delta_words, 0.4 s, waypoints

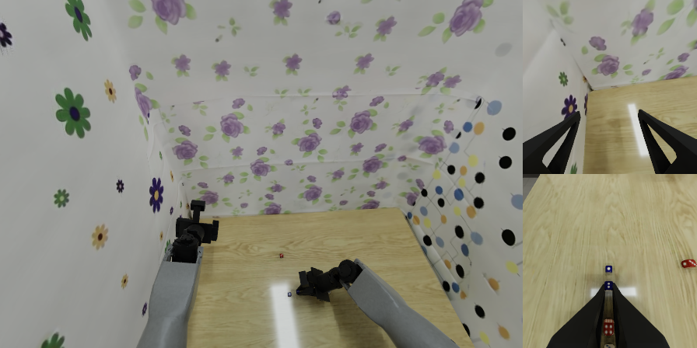R 138 901 272, -69 72 -5, -7 1 100, 11. L -216 722 448, -6 60 79, 99 14 -3, 89. Base. Camera 930, 0 73 69, 100 0 0

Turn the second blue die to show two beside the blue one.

R left 3 down 8 near 3 tipleft 1 close 4 B500500500
